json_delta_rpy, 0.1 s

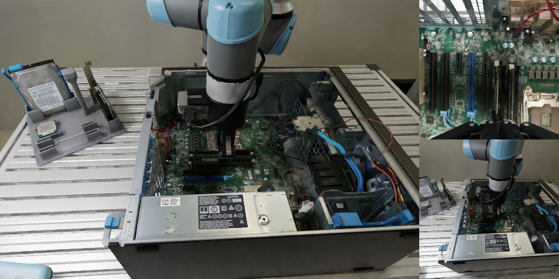R 411 -32 53, 2 -1 -100, -100 1 -2, 3. Camera 764 -92 485, -69 6 -72, 7 100 1

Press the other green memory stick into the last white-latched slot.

{"arm": {"position": {"x": 0.1, "y": -0.1, "z": -0.5}, "grip": 0.01}}
